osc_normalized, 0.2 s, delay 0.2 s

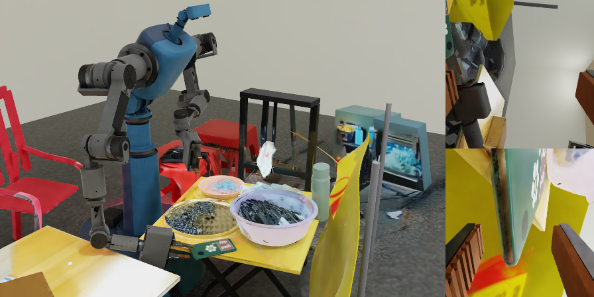R 308 -456 13, 83 50 -26, 22 14 97, 35. L 237 -182 214, 59 -79 -14, 14 -6 99, 60. Camera 905 -1736 895, -32 88 -34, 94 35 0

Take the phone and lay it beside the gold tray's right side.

[-0.012, -0.006, 0.065, 0.009, -0.009, 0.002, -0.68, 0.000, 0.000, 0.000, 0.000, 0.000, 0.000, -0.75]
